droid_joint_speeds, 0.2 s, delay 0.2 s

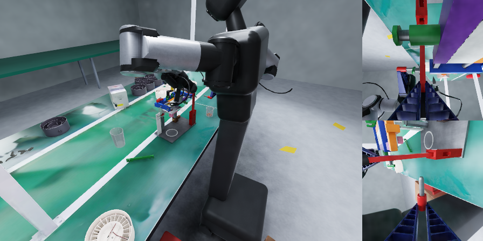R joints 30 -40 -14 -135 -103 81 -78, 133 -134 197, 12 86 -50, -7 -50 -86, 15. L joints -92 69 -96 -134 -78 -19 118, 216 -40 245, -10 -71 -70, 99 -15 0, 9. Camera -163 769 644, 41 -72 -56, -87 -50 0

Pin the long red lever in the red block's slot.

[-0.05, 0.22, 0.44, 0.14, 0.43, -0.15, -0.13, 1.00, 0.00, 0.00, 0.00, 0.00, 0.00, 0.00, 0.00, 1.00]
